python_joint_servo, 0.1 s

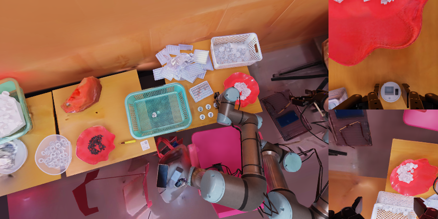R joints 45 -128 111 -94 -70 -42, 369 -267 311, 47 1 -88, -3 100 0, 87. L joints 56 -83 114 -121 -91 -120, 473 56 17, -1 -1 -100, -100 7 1, 42. Camera 369 457 1249, 15 -5 -99, -31 -95 0
right.servo_j([0.789, -2.229, 1.938, -1.637, -1.221, -0.738])
right.gripper.move(0.087)
left.servo_j([0.978, -1.457, 1.998, -2.108, -1.586, -2.096])
left.gripper.move(0.042)

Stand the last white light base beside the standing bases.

left.servo_j([0.991, -1.483, 1.970, -2.054, -1.587, -2.078])
left.gripper.move(0.050)
